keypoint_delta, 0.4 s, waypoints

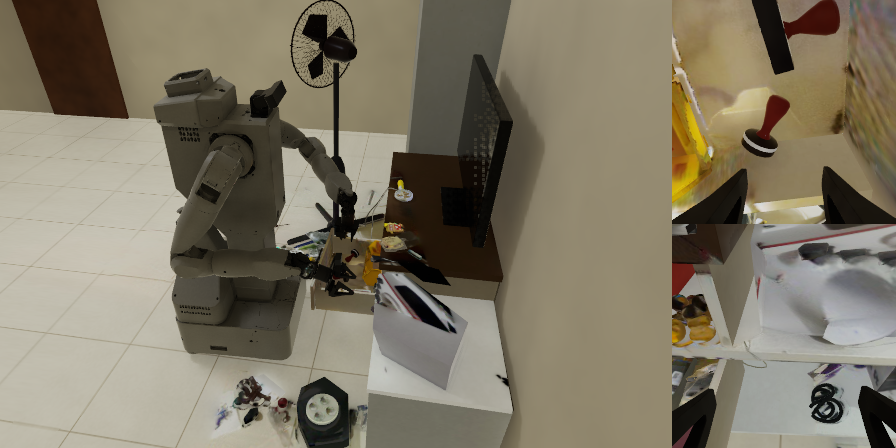R 59 1105 1219, 93 35 -12, -13 -1 -99, 89. L 49 1195 1630, -2 100 4, -95 -3 31, 45. Camera 1641, 0 56 83, 100 0 0

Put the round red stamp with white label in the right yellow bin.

L500595485544490569530492525
